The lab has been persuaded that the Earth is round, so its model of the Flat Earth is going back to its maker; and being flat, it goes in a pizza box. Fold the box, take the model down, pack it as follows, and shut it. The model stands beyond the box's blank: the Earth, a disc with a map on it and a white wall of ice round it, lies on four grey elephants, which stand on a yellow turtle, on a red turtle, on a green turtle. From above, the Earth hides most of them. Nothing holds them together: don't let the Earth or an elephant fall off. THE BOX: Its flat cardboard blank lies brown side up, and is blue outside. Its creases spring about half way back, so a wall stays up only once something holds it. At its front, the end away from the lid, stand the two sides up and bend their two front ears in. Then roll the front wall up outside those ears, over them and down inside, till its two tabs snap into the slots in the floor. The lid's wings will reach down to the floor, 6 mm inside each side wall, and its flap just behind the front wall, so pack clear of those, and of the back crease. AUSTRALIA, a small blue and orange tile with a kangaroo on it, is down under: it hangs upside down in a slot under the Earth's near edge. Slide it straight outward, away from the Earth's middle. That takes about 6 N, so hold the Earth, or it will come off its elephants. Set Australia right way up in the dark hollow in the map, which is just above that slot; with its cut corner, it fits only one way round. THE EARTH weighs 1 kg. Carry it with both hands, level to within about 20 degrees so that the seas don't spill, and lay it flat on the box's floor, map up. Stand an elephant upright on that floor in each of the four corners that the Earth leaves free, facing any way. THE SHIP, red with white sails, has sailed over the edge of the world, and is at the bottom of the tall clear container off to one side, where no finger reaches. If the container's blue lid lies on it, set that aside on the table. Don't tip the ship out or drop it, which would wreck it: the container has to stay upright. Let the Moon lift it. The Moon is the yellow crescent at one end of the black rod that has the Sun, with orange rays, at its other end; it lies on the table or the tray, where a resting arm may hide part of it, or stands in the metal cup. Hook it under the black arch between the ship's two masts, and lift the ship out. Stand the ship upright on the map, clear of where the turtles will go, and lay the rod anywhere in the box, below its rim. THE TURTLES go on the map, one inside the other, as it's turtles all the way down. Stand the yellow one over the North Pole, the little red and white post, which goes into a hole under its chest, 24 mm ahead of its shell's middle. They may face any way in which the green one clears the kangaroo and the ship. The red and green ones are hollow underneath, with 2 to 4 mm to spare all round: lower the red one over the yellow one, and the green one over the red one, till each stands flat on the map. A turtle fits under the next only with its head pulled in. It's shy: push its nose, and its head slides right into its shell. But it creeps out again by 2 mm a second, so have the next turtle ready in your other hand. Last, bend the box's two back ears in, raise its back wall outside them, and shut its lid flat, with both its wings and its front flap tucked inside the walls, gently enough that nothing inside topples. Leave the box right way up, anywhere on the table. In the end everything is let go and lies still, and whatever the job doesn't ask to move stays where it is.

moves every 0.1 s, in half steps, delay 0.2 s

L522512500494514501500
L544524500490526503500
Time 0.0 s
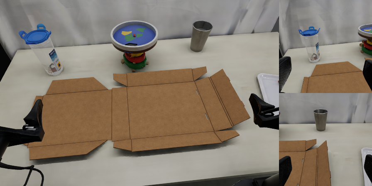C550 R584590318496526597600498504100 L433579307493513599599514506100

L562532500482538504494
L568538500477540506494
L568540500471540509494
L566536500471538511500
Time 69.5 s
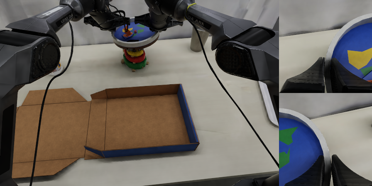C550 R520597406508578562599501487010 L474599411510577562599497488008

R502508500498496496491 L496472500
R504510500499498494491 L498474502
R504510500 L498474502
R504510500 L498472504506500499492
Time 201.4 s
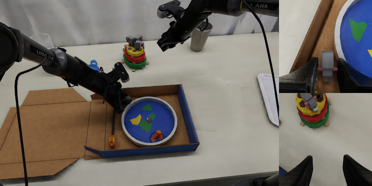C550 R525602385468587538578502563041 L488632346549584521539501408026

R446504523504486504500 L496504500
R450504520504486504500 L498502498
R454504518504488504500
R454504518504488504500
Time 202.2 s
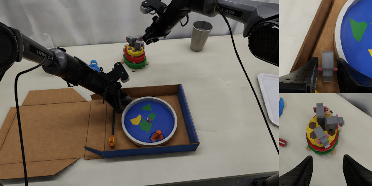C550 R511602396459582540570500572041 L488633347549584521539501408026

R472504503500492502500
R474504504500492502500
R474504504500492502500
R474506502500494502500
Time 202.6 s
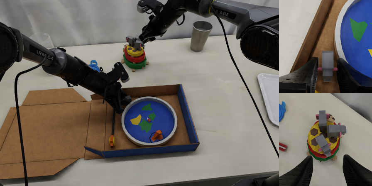C550 R508602398457581540568499574041 L488633347549584521539501408026

R478506496
R483506492
R487504493
R488504495
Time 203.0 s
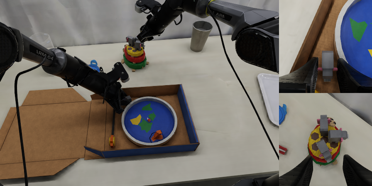C550 R506602399456580540567499575041 L488633347549584521539501408026

R488504495
R488504495
R492502495
R496502498
hold
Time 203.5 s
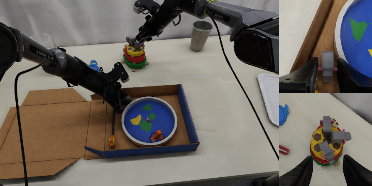C550 R504602399455580539566500575041 L488633347549584521539501408026

hold
hold
R523502486496504498500 L500496500
R544502474492510495500 L498492500
R564500461489514493500 L500492500
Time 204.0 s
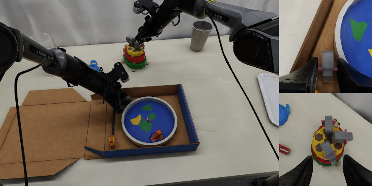C550 R504603398455581539565500576041 L488633347549584521539500408026

R572494462491518493500 L500494500
R578490463493520493500 L502494500
R578492463494522495500 L502494500
R574492462494520495500 L504494500502502498514
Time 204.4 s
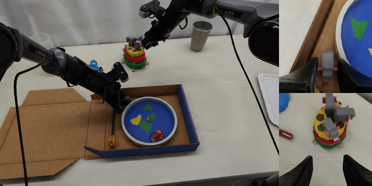C550 R513604389461586534570504572041 L487632346548585521540500408026

R571492466496520496500 L504492500502502498510
R567492466496520496500 L504494500502502498508
R567494468498520496500 L510488505
R565494468498518496500 L512488505
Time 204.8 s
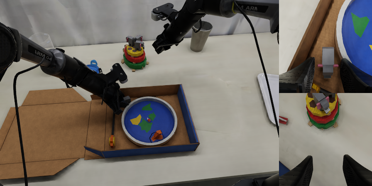C550 R522604383466588533575505565041 L486633346547586521541500409035

R563494469500518496500 L510488505
R561494469500518496500 L508490505
R561496471500518496500 L508490505
R563496469500518496500 L506480505
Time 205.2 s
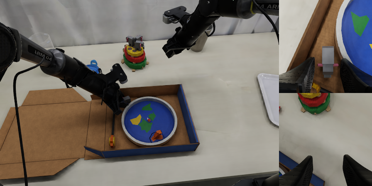C550 R531603376471590532581505559041 L486633346547586521540501408035

R565496468500518496500 L504470504
R565496466500520496500 L502464502
R565496464502520496500 L500466500
R563496465502520496500 L498454500
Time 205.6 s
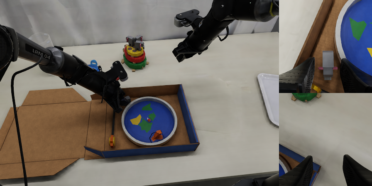C550 R542603369477592533586504550041 L487629347549584522540501408035

R563496467502518498500 L498442500
R561496467502518498500 L504444518496492504500
R561496467504518498500 L513452537494484503500
R561498465504520496500 L514466549494480503500
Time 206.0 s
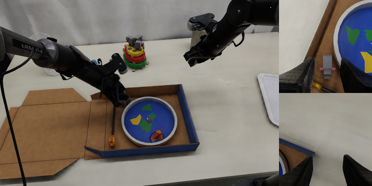C550 R549603364480592534590503543041 L487622347549584522540501408035

R563498465504522496500 L516476550494478503500
R565498464504522498500 L517484554491474505500
R566498462506524499500 L519486560491472505500
R566498462506524499500 L518482566493468505505
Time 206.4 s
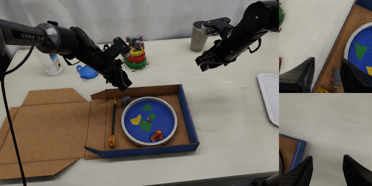C550 R558603357485592535594502534041 L490615356546585526549500413035

R563498463506524499500 L518482568495466506505
R544498478506516499500 L518482568497462506500
R525498490504508498500 L520482570500460504500
R512498499 L520480572502458502500
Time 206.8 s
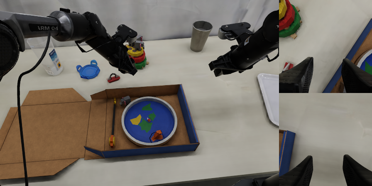C550 R568602351490592538597501523041 L493611367539587530563498423039

R510498501 L518480572504456500500
R510498501 L518478572506456499500
R510498501 L518480568508456499500
R506498501 L514488549506468499500
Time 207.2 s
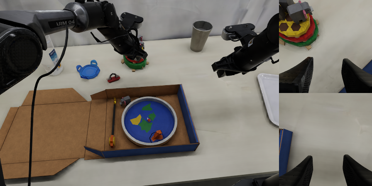C550 R569602350491592539598501521041 L497606380529587541581500441039

R504500500 L510490541506472497505
L509492539508476497505
L511492539508476497500
L511494533508480497500
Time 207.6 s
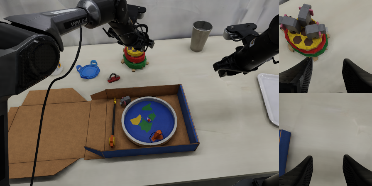C550 R570602350491591540598500521041 L498604387523585547589501455043

L510498527506484499500
L508502523506486499500
L508504523506486499500
L508504523506486497500
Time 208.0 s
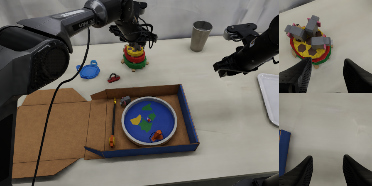C550 R570602350491591540598500521041 L500602392519583552594501465044

L510502523506488497500
L510502523506488497500
L509502517504492498500
L507502511
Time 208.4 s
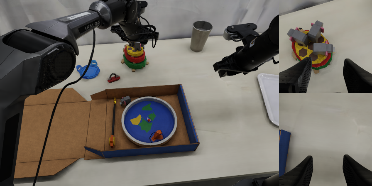C550 R570602350491591540598500521041 L500603395516582555596500472044

L505502507
L504502504
L504502504
L506502505
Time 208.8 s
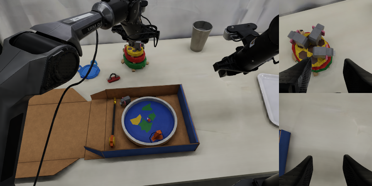C550 R570602350491591540598500521041 L501603396515582556597500475044

L506502505
L506500503
L504498504
L502496504
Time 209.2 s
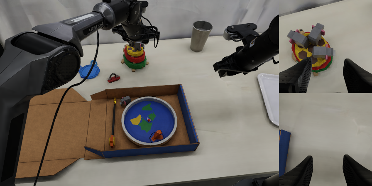C550 R570602350491591540598500521041 L501604396514582556597500475044

hold
hold
hold
hold
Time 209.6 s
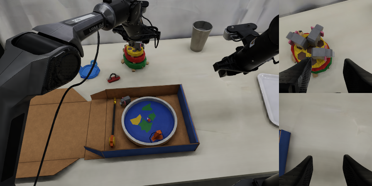C550 R570602350491591540598500521041 L501603396514581557597500475044

L497508510500498500500
L494518522
L492526527500496500506
L490530527500494502506
L488522517
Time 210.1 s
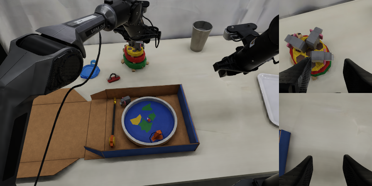C550 R570602350491591540598500521041 L502605399515581557597500475046

L489512509
L490510505
L491514505
L491522507
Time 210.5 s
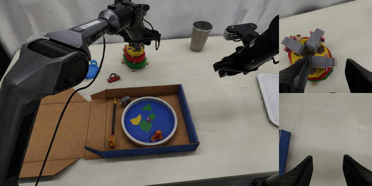C550 R570602350491591540598500521041 L502608401514580558597501476049

L493526507
L493520507
L493512505
L492502503
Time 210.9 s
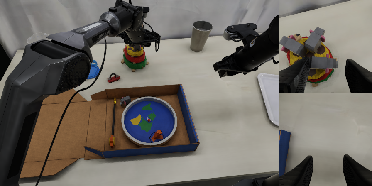C550 R570602350491591540598500521041 L502611401513581558597501476049

L494498503
L494498503
L492498503
L494498501500500500460
L496500502500500500460
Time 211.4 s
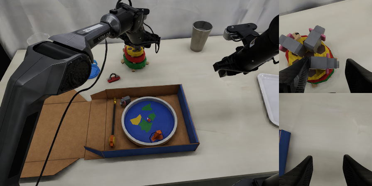C550 R570602350491591540598500521041 L502612401513581557597501477049

L498500500500500500464
L500500498500500500465
L500500498500500500465
L500476498
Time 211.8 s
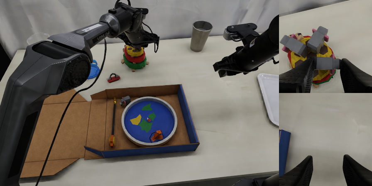C550 R570602350491591540598500521041 L501612402513581557597501477036

L500452498
L503432488498506502490
L508420479498510502490
L518436453493524505490
L528456432489536509490
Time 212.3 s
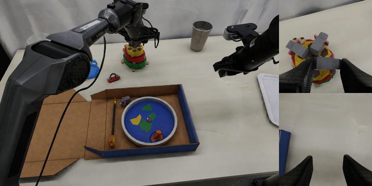C550 R570602350491591540598500521041 L501606402512581558597502476036

L529482424487540511490
L533504421485542511490
L536518417485544511490
L538522413485546511490
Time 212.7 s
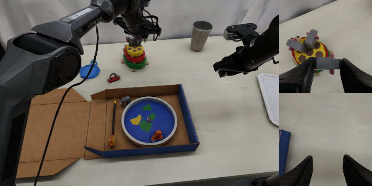C550 R570602350491591540598500521041 L503598394518583552592505461036

L540522409485548511490
L540520409487550509490
L540520407487550507490
L539520405490552505490
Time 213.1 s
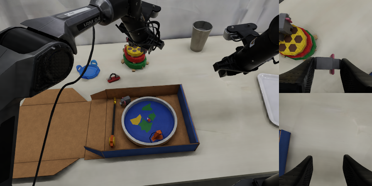C550 R570602350491591540598500521041 L508602380525589539577506436036

L538520407490552503490
L540518407490552501490
L540516409492550499490
L540516407492550499490
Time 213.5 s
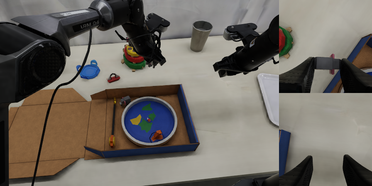C550 R570602350491591540598500521041 L512605367530591527559505419036

L540518407494550497490
L538518407494550495490
L538518407494550495490
L538516409495550493490
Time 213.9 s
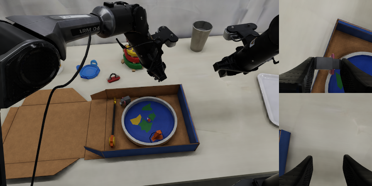C550 R570602350491591540598500521041 L517609354536592515535501406036

L538516409497548492490
L538516407497548492490
L536514411497546490490
L536514415497546490490
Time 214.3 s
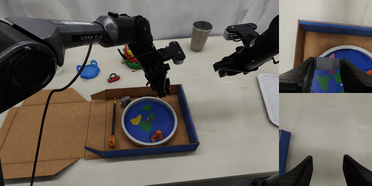C550 R570602350491591540598500521041 L522612340540591503509499400036

L534512417497542490490
L533512419497542490490
L531512418497540488490
L529512420497538488490
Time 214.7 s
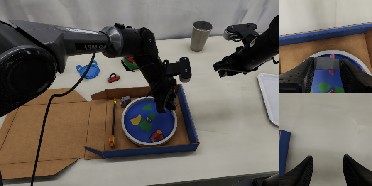C550 R570602350491591540598500521041 L526615328544589492485498401036

L527514426497536488490
L524512436499530490490
L521512446499526492490
L516512453497520494490
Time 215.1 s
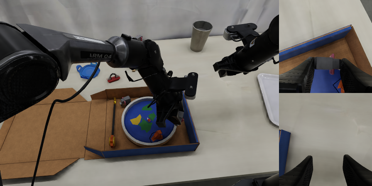C550 R570602350491591540598500521041 L530617318546587483465500406036

L511516467496512496490
L508520475494506497490
L506524480494504499490
L504526482494504499490
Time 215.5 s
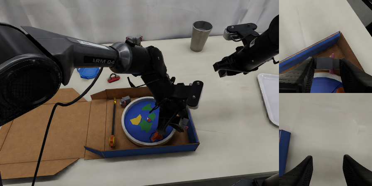C550 R570602350491591540598500521041 L532618313548586480456503410036

L504526482494502499490
L502526480494502499490
L502522482494502501490
L504514482494502501490
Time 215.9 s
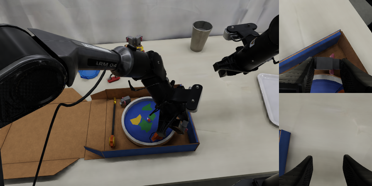C550 R570602350491591540598500521041 L532621313548585480456504410036

L504510482494502501490
L503508484494502499490
L503506484494502499490
L501506484494502499490
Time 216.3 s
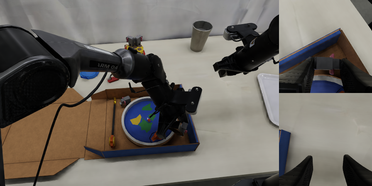C550 R570602350491591540598500521041 L533623313548585480456503410036

L501506486494502501490
L499504488
L499502492
L501500494
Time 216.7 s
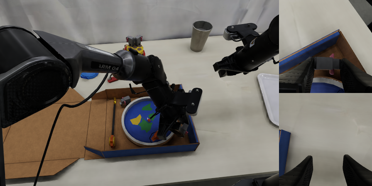C550 R570602350491591540598500521041 L533624312548585478456502410036

hold
hold
hold
hold
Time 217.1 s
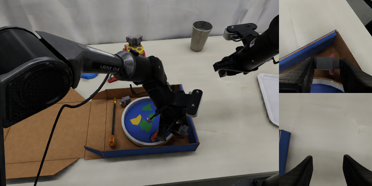C550 R570602350491591540598500521041 L533624311547585477455501411036

hold
L502512504494498501490
L501522506488498505490
L501520506488498505490
L499520506487498507490
L499518508490496505490
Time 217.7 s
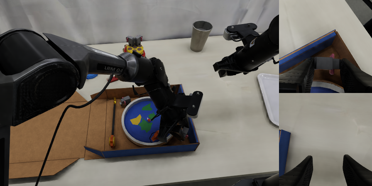C550 R570602350491591540598500521041 L533626310546585473454496411036

L497518510490496505490
L495516510491498505490
L497508510
L497502510
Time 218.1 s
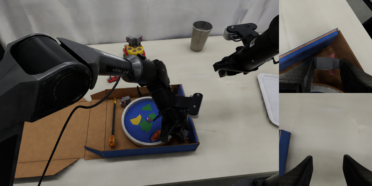C550 R570602350491591540598500521041 L534630310544584468456489411036

L495502510
L495506510
L493510509
L495512508
